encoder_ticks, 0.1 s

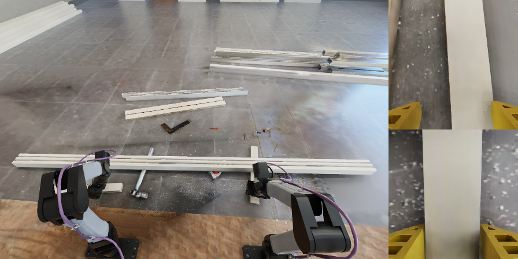R joints 5 84 32 -18 7 13, 273 -307 -3, 35 -9 -93, -17 -98 3, 40. L joints 19 94 44 -30 -32 -71, 234 483 18, -3 55 -83, 100 4 -1, 56. Camera -123 -26 845, 69 4 -73, 5 -100 0
2101,2998,2414,1840,2125,2198,40,2260,3112,2545,1706,1683,1246,56

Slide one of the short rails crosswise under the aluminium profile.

2073,3008,2409,1866,2053,2061,0,2260,3112,2545,1706,1683,1246,56
